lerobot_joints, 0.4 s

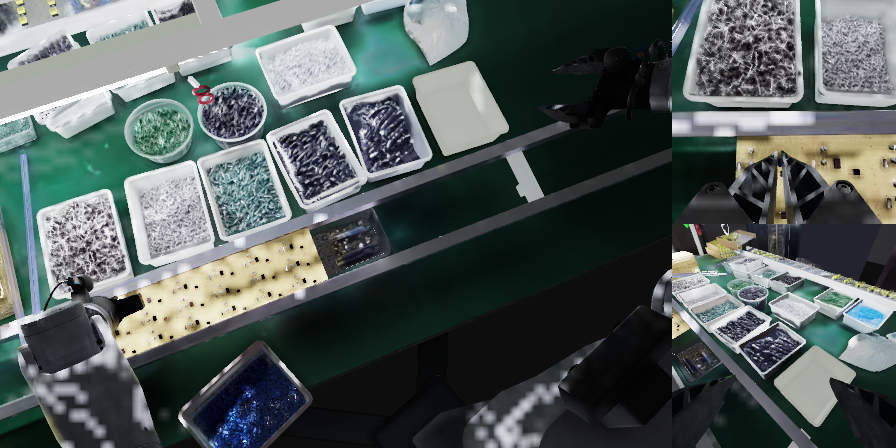R joints 13 33 -12 -120 65 32 32, 361 -392 314, 76 33 -57, 40 -91 1, 78. L joints 21 -39 -10 -51 -60 47 -26, 584 391 113, 42 -13 -90, -30 -96 0, 3. Camera 167 222 1058, 29 -23 -93, -63 -78 0
{"right_j1.pos": 12.9, "right_j2.pos": 32.7, "right_j3.pos": -12.2, "right_j4.pos": -119.5, "right_j5.pos": 65.4, "right_j6.pos": 32.5, "right_j7.pos": 32.1, "right_grip.pos": 100, "left_j1.pos": 21.1, "left_j2.pos": -39.3, "left_j3.pos": -10.4, "left_j4.pos": -50.9, "left_j5.pos": -59.7, "left_j6.pos": 47.1, "left_j7.pos": -26.1, "left_grip.pos": 3}

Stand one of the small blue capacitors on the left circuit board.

{"right_j1.pos": 12.9, "right_j2.pos": 32.7, "right_j3.pos": -12.2, "right_j4.pos": -119.5, "right_j5.pos": 65.4, "right_j6.pos": 32.5, "right_j7.pos": 32.1, "right_grip.pos": 100, "left_j1.pos": 18.8, "left_j2.pos": -40.5, "left_j3.pos": -6.1, "left_j4.pos": -48.6, "left_j5.pos": -62.1, "left_j6.pos": 45.5, "left_j7.pos": -26.4, "left_grip.pos": 0}
